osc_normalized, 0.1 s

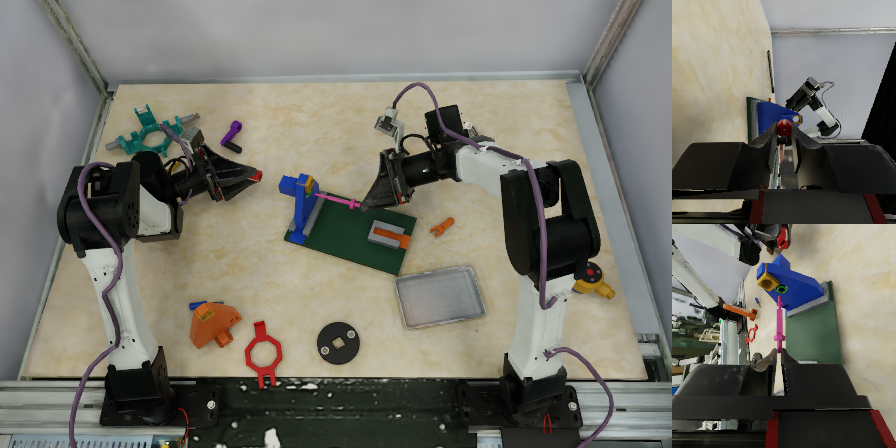R 350 -53 103, -4 94 -34, 66 -23 -71, 7. L 428 172 93, 45 -90 0, -1 0 100, 22. Camera -167 -35 953, 49 4 -87, 1 -100 -4

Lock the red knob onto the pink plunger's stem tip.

[0.000, 0.000, 0.000, 0.000, 0.000, 0.000, 1.00, 0.000, 0.000, 0.000, 0.000, 0.000, 0.000, 1.00]
